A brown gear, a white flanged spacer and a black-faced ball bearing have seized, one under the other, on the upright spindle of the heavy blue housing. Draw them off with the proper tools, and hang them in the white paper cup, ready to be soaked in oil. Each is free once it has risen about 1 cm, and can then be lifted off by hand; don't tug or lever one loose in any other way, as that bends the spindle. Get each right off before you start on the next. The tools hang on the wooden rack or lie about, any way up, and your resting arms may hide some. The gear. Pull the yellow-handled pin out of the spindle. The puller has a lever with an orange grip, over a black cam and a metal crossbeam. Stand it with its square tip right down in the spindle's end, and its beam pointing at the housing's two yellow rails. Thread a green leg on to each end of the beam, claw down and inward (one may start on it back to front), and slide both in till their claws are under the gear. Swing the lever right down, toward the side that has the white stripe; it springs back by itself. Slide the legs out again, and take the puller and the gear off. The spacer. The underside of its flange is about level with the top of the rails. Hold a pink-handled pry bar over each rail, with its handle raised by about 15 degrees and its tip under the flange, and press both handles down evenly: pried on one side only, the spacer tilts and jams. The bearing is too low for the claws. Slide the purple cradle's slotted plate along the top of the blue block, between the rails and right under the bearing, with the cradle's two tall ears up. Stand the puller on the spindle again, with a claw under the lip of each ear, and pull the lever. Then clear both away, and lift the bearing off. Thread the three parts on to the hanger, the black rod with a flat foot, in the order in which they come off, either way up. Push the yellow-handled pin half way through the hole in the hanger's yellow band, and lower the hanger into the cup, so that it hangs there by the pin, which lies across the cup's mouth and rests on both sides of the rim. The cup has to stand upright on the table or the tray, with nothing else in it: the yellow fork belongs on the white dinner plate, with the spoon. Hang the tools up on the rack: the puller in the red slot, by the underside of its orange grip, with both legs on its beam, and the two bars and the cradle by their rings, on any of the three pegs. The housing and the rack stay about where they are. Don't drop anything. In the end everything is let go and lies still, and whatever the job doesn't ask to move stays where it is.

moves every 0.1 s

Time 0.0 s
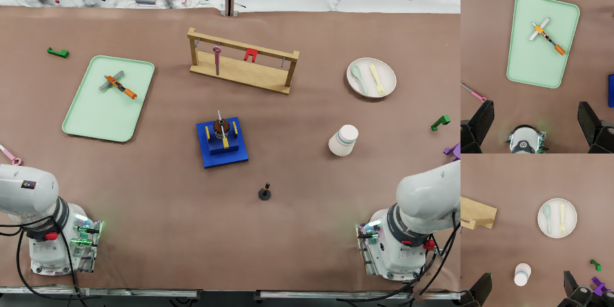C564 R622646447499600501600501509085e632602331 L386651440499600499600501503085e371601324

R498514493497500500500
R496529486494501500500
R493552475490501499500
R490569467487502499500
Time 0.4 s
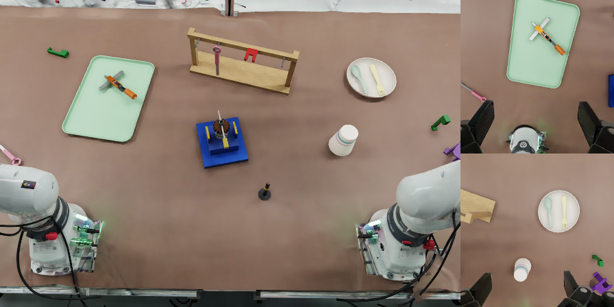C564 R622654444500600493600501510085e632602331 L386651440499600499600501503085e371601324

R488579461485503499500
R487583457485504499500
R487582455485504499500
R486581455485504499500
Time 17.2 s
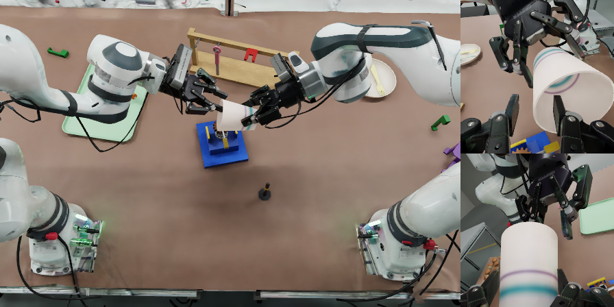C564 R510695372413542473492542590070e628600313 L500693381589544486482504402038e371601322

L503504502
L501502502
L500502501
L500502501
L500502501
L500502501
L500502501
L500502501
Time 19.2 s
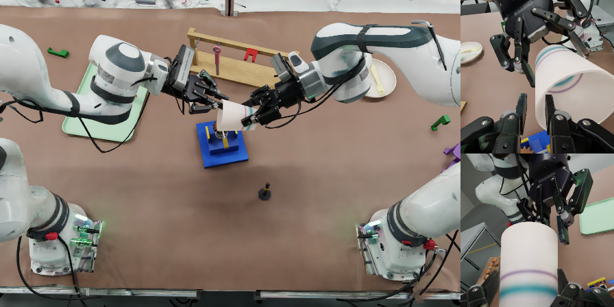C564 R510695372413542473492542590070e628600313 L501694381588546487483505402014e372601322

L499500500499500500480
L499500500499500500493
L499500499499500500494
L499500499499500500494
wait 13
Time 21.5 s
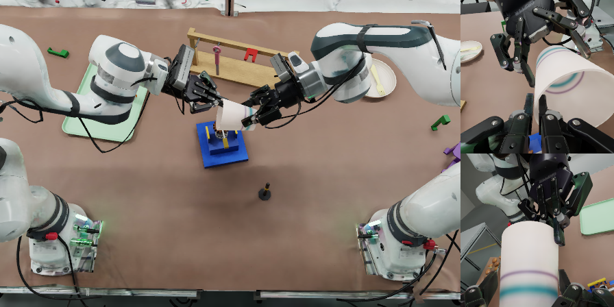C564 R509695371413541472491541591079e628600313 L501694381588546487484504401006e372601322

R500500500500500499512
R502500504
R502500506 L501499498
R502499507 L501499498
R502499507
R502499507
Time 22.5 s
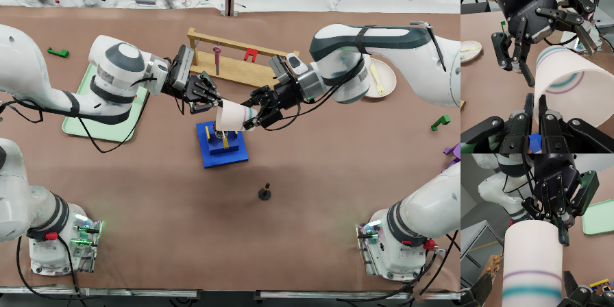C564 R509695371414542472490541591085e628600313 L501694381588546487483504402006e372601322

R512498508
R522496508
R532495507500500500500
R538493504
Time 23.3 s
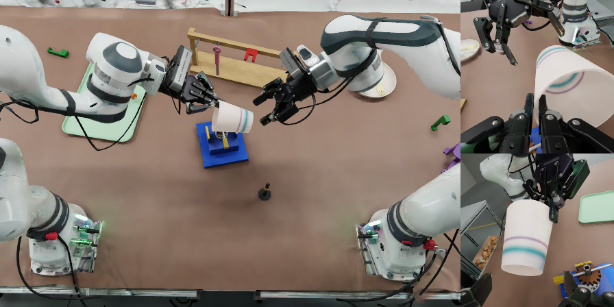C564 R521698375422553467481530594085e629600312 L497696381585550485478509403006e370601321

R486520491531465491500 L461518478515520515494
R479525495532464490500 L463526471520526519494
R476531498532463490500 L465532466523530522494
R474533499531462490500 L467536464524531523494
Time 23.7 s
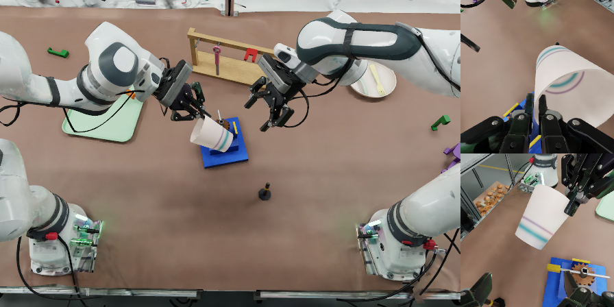C564 R518704373443574464451504587085e625601315 L486704373567571477448522418006e366601319

R475534498531462490500 L468537464525532524494
R475533498530462490500 L467538466525531524494
R476531497530462490500 L467538468526531524494
R476530496530461490500 L467538469527531524494
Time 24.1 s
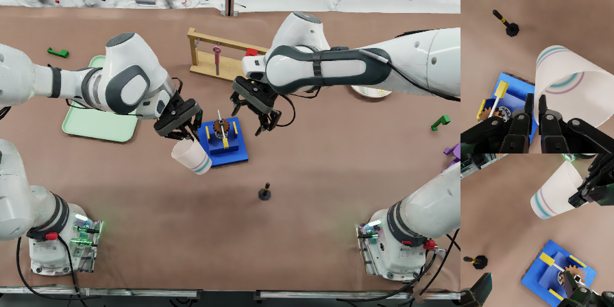C564 R513712374468591476422489562085e619602321 L477717363536591480416523451006e368600316

R477530496530461490463 L467538471528531523494
R477530496529461490463 L467538471528531523494
R478530495528462489463 L468537473528531522494
R478530495528464489480 L469537474527530522494
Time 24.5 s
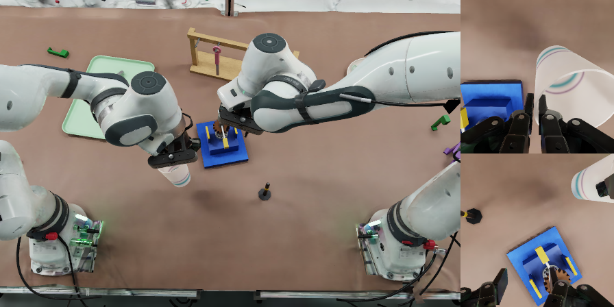C564 R508720375485599500403486522050e613604324 L468728353508600501401508490006e370600312

R479528495526467489500 L473533478524527519494
R480527494523470490500 L477531481521524518494
R483527495519475491500 L483532488515517514494
R485527497515479493500 L487534493510511511494
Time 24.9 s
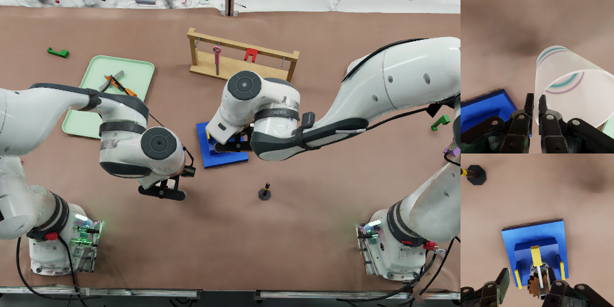C564 R504726375493598521400494492048e608606327 L462735347495597523401492515006e372600309

R489529500509486495500 L492535498504505507494
R492532503505492497500 L496536501501501504494
R494532506502496498500 L500528502
R495532506 L502520501
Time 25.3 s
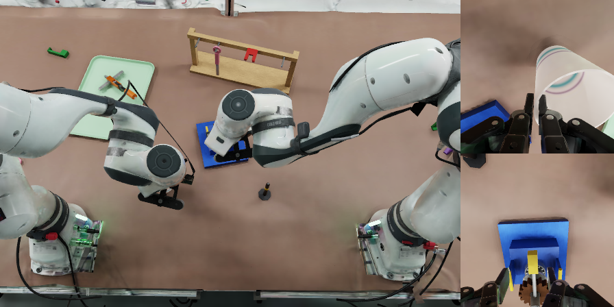C564 R502734376494595529402499480048e603609331 L459744346491595528403485520006e379601312

R496524502 L503512500
R496516499 L504506500
R496509497 L504503500
R497505496 L504502500
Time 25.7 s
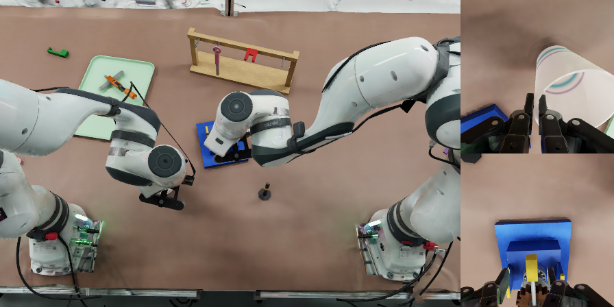C564 R501738378494596528402500480048e601611333 L459746346491596528403485519006e381601313

R498504495 L503502500
R499504495 L503502500
R499505496 L503502500
R499505496 L502502500
R500505496 L502502500
R500505496 L502502500
R500505496 L502502500
R500505496 L502502500
R500505496 L502502500
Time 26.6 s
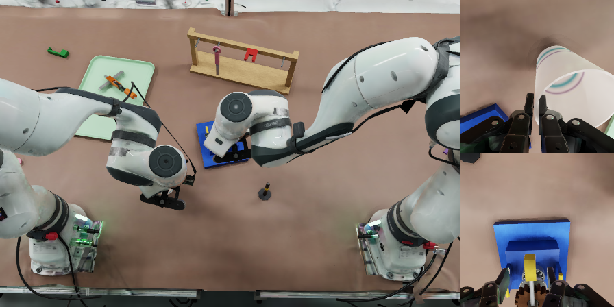C564 R501738377494596529402499480048e601611333 L460746346491596527403485519006e382601313

R500505496
R500504497
R500503499
hold
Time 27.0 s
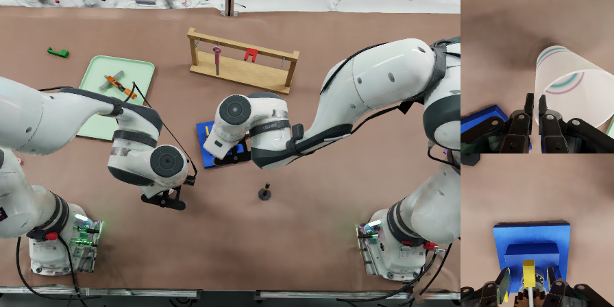C564 R501739376494596528402500479048e600611333 L460747346491596527403485518006e383601314

hold
hold
hold
hold
R500499500500500500460
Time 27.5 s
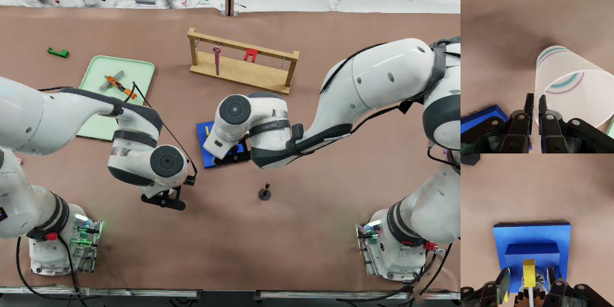C564 R501739376494596528402500479048e600611333 L460747346491596527403485518006e383601314

R500499500500500500460
R500499500500500500460
R500499500500500500469
R500499500500500500485
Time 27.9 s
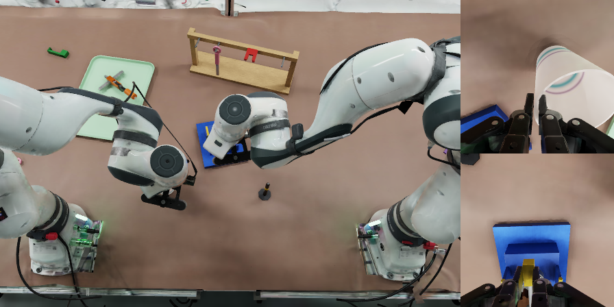C564 R501739376494596528402500479013e600611333 L460747346491596527403485518006e383601314

R500499500500500500486
R501499500500500500486
R501500500500500500486
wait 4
R500498498497500499490
R500496496495500498490
R501496493495500498490
R502497490495499498490
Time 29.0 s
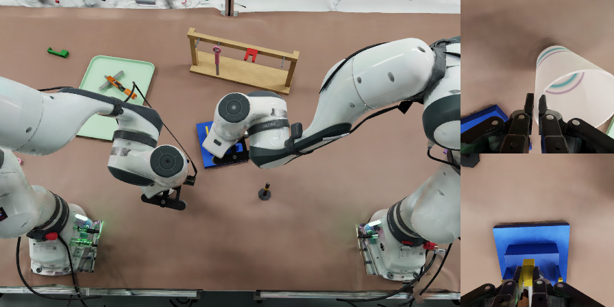C564 R501739376495596527402500480013e600611333 L460747346491596527403485518006e383601314

R502497489496498499490
R503498488497498499490
R504498486497498499490
R504498485497498499490
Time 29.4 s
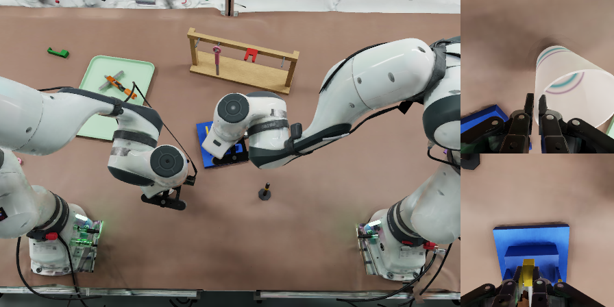C564 R501739375495596527402500481013e600611333 L460747346491596527403485518006e383601314

R505498482497498499490
R505497480497498500490
R505497480497498500490
R506497478497499500490
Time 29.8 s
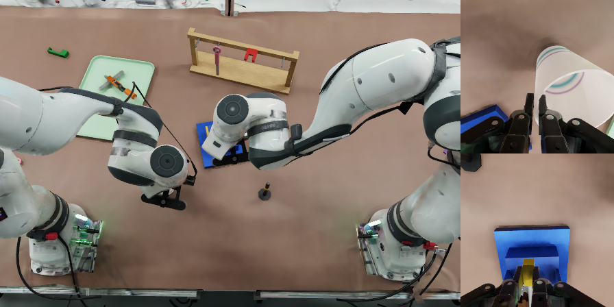C564 R501739374496596527402501480013e600611333 L460747346491596527403485518006e383601314

R506497475497499500490
R506497475497499500490
R507497474497499501490
R507497474497499501490
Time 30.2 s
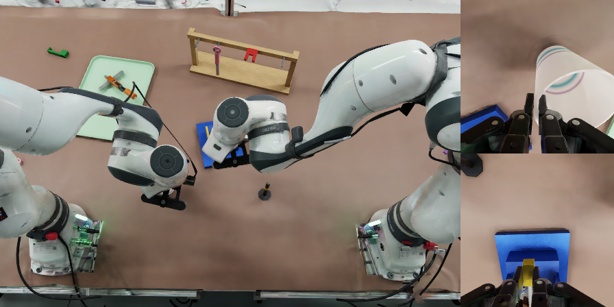C564 R501739372496596527402502480013e600611332 L460747346491596527403485518006e383601314

R506497475497499501490
R506497475497499501490
R506497475497499501490
R506496476497499501490
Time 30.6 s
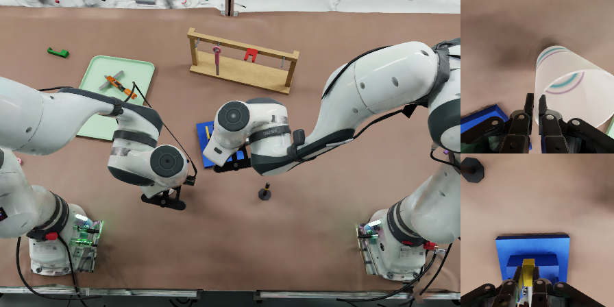C564 R502739370496596526402502480013e601610332 L460747346491596527403485518006e383601314

R506496475497499501490
R507496475
R506496476
R507496475
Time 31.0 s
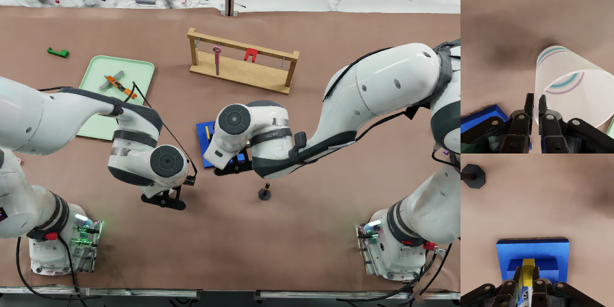C564 R502739367496596526402502480013e601610331 L460747346491596527403485518006e383601314

R507496475
R506496476
R507496475
R507496475
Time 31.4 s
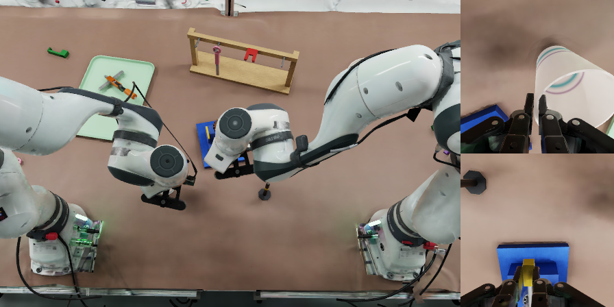C564 R503740364496597526402502480013e602609330 L460747346491596527403485518006e383601314

R507495476
R507495476
R507495477
R507495479
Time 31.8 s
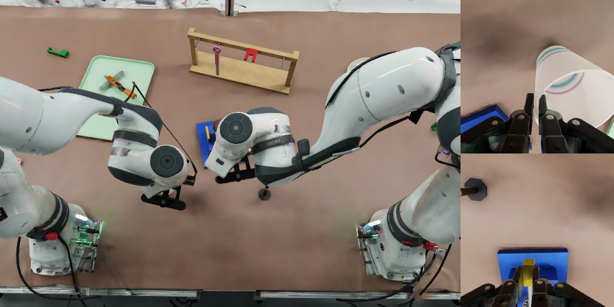C564 R503740362496597526402502479013e602609329 L460747346491596527403485518006e383601314

R506494482
R506494484
R507494489
R509494492
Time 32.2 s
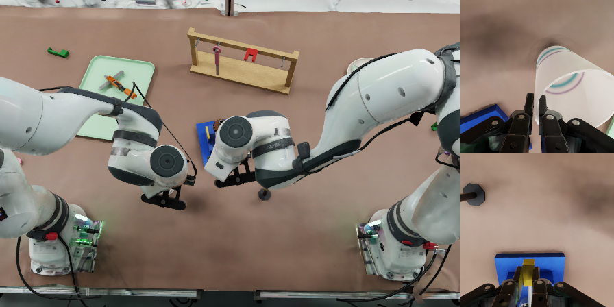C564 R502740359495597525402501478013e602609328 L460746346491596527403485518006e383601314

R509494493
R510494493
R510494493
R510494493
R510494493
R510494493
R509494494
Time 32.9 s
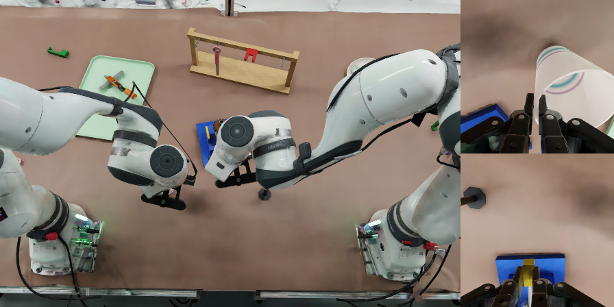C564 R503739358495597524402500480013e603608328 L460746346491596527403485518006e382601314

R507495496
R504497498
R502499500
hold
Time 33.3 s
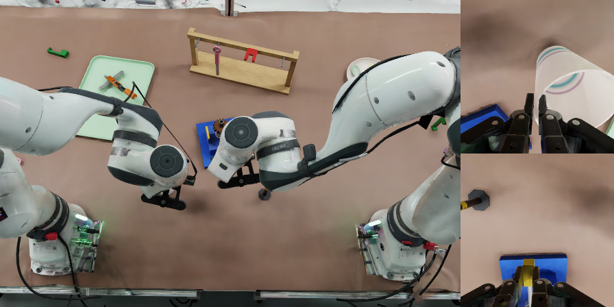C564 R505738357495597525402500480013e604607326 L460746346491596527403485518006e382601314

hold
hold
R502491496499502500490 L500506501498501500494
R504481492499504500490 L500512501497502500494
R508482497499517502490 L500516501497502499494
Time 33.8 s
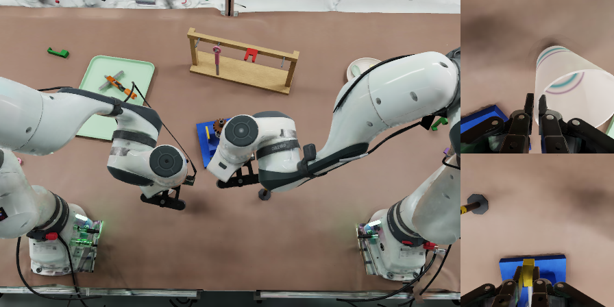C564 R504736356495597523401498484013e605607325 L460747346491596527403485519006e382601314

R514485504500530502490 L501518501497502499494
R519492511499542503490 L502517500497502500494
R520498515498549503490 L504515498497501500494
R520501517498552504490 L505513497496500501494
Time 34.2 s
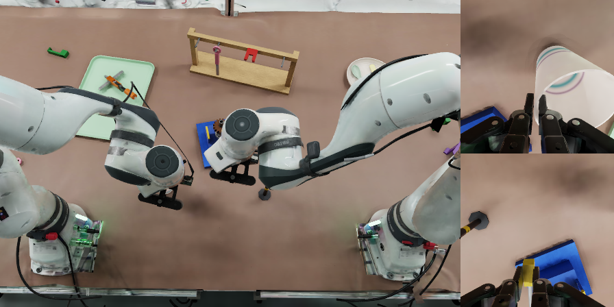C564 R509733357500598522403494523013e608605323 L459748347492596527403486521006e383601314

R519502519498553504490 L506512497496500500494
R518501519498554504490 L506511497497499500494
R518500519498554504490 L506511497497499500494
R517498519498554504490 L506511497497499501529
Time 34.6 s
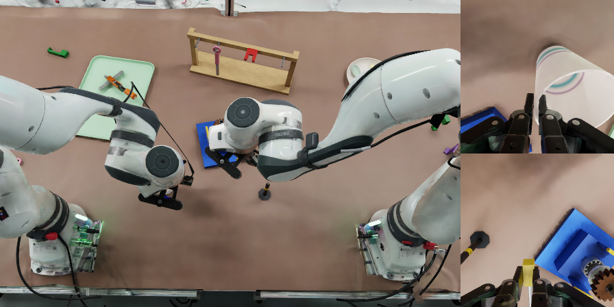C564 R515735361505598518429491570013e608605324 L459749347492596527403486520006e383601314

R517498519498554504490 L506511497497500501529
R517498519497554504490 L506511497497500501529
R517498519497554504490 L506511497497500501517
R517498518497554504490 L506511497497500501505
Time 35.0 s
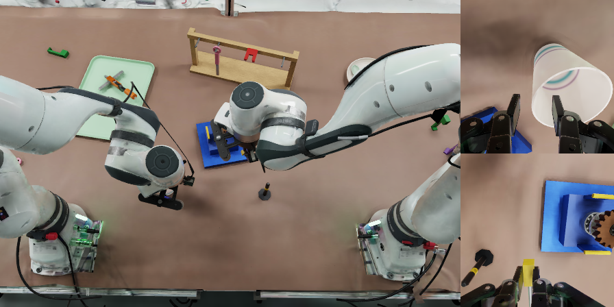C564 R519735366507599510477491597013e610605325 L459749347492596527403486520035e383601315

R518499518498554504490 L506511497497500501500
R519499517498554504490 L507499495497500500500
R520500516498554504490 L508485493
R521500517497554504490 L502473502498496500500
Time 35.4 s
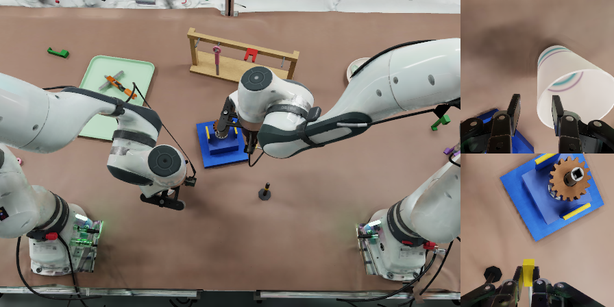C564 R524734370506600504532495595013e611605325 L460749346492596525403487520035e383601315

R521501518497553504490 L493464509499494500500
R523503524497553504490 L477460532502488500500
R525505528496554504490 L464459552503483499500
R529508535495554504490 L453463567504478499500
